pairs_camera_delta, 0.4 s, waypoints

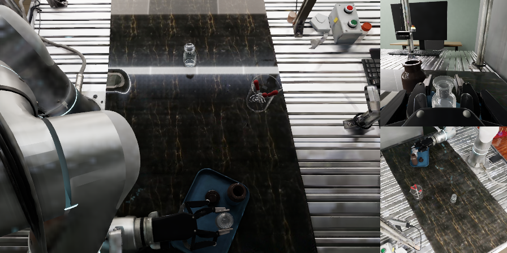R 93 241 709, 99 -13 4, 13 92 -36, 40. Camera 837, -1 -37 -93

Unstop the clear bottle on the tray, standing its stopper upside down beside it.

position x=+0 y=+0 z=-1 rotation rx=-0.1 ry=+0.3 rz=+0.0 grip=-40
